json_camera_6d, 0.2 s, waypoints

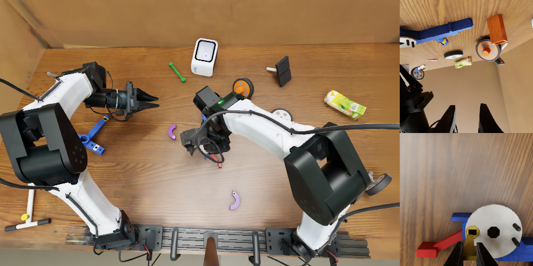R 28 46 715, -20 44 88, -24 -89 39, 12. L -146 -97 700, 89 3 46, -6 -98 20, 17. Camera 748, -5 -38 -92
{"right": {"position": [0.028, 0.046, 0.715], "rotation": [-0.952, 0.129, -0.278, -0.235, -0.888, 0.395], "gripper": 0.012}, "left": {"position": [-0.146, -0.097, 0.700], "rotation": [-0.460, 0.204, 0.864, -0.065, -0.978, 0.196], "gripper": 0.017}}

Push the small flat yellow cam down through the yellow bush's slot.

{"right": {"position": [0.033, 0.035, 0.710], "rotation": [-0.962, 0.116, -0.246, -0.204, -0.906, 0.371], "gripper": 0.000}, "left": {"position": [-0.146, -0.097, 0.700], "rotation": [-0.460, 0.206, 0.864, -0.065, -0.978, 0.199], "gripper": 0.017}}
